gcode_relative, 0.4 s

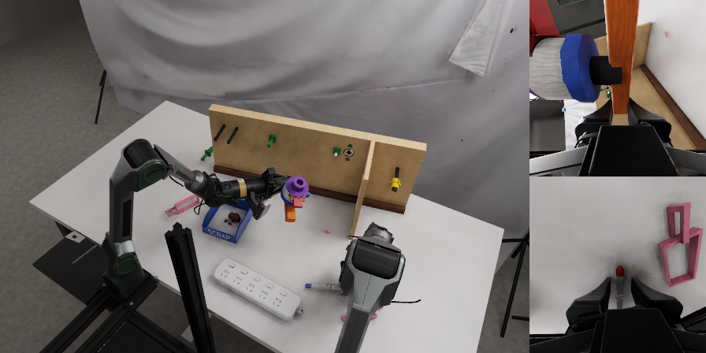R 298 -208 20, -11 18 -98, -87 -49 1, 34. L 423 54 172, 77 -62 -15, 6 31 -95, 22. Camera -314 -331 1018, 60 38 -70, 53 -85 0

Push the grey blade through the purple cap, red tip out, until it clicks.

T1 G91 G1 X0.8 Y0.0 Z-0.3 A0.0 B-0.3 C-0.1 S0.0
T2 G91 G1 X0.0 Y0.0 Z0.0 A0.0 B0.0 C0.0 S0.0
